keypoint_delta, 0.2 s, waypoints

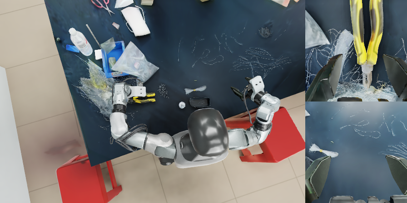R 429 864 232, -43 60 68, 86 4 51, 82. L -87 991 196, 25 97 0, 1 0 -100, 59. Camera 1041, 1 99 17, 100 -1 0

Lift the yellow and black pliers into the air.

R500500500500500500500500500 L488500493505500499499500508
